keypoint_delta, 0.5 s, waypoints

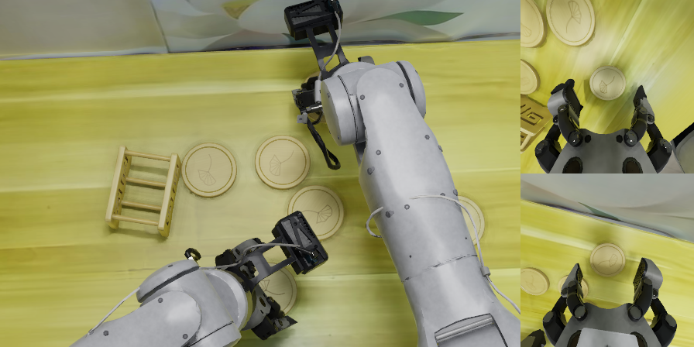R 96 1121 382, -12 91 39, 96 -1 29, 96. L 10 1123 108, 35 91 21, 53 0 -85, 95. Camera 1163, 0 97 23, 100 0 0

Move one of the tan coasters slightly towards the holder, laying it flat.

R498531501504499500495500498 L500500500
